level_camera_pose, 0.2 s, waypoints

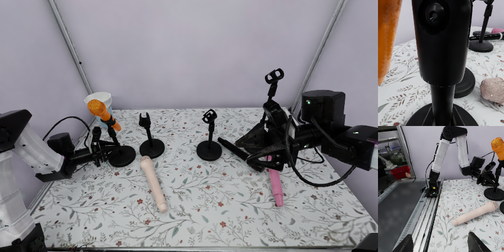R 129 300 266, -98 14 -17, -15 14 98, 59. L -303 508 482, 85 13 51, 52 0 -85, 16. Camera 579, -1 64 77, 100 1 0
R532575317402514483485514598059 L424627370585513551552500415016

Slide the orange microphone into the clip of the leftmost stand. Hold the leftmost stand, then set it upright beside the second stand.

R532575317403514483485515598060 L422627372584511553553499415000
